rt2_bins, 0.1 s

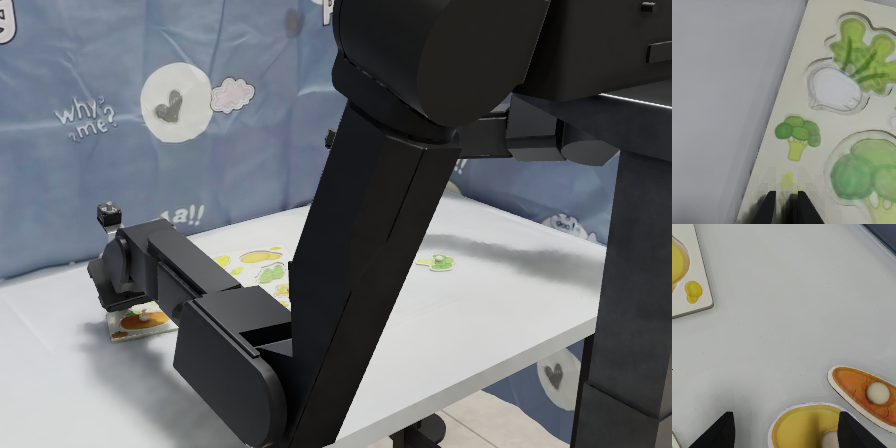R 576 -134 50, 42 58 -70, 82 -58 1, 47. L 532 274 18, 69 -1 -72, -1 -100 0, 10. Camera -411 609 510, 74 -56 -37, -60 -80 0

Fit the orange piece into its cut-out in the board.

0 130 126 127 128 128 128 132 128 128 128 128 128 128 229
